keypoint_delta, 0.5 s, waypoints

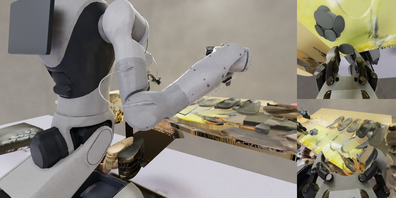R 292 42 718, 17 30 94, 98 5 -19, 126. L -26 163 1027, 2 100 7, 51 5 -86, 40. Camera 235, 0 17 99, 100 1 0

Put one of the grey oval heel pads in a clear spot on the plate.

L493534480501499504509503484
